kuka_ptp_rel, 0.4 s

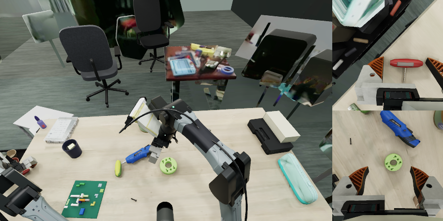R joints 34 111 119 -85 -9 -33, 321 8 211, 9 26 -96, 94 -35 0, 108. L joints 57 149 135 -58 5 13, 324 725 15, 24 21 -95, 68 -73 1, 108. Camera -69 -7 831, 70 -3 -71, -6 -100 -1

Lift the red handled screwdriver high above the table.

L: PTP_REL {A1 0.00, A2 0.25, A3 0.47, A4 -0.19, A5 -0.02, A6 0.00}
